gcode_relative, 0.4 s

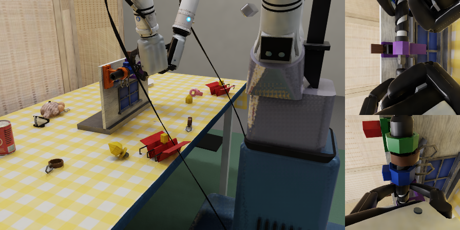R 427 -45 195, 93 29 -22, -23 1 -97, 21, tips -7 77 132, -5 122 139, -14 89 85, -32 88 81, -51 93 79. L 423 64 194, 85 -24 -46, -48 -2 -88, 22, tips 13 73 133, 16 119 139, 20 86 84, 37 87 77, 55 94 72. Camera -49 878 391, 36 -86 -35, -92 -39 0

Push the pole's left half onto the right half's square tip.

T1 G91 G1 X0.2 Y0.1 Z0.4 A-0.6 B2.9 C0.0 S0.0
T2 G91 G1 X0.5 Y-4.1 Z0.0 A0.1 B-3.7 C-0.1 S0.0
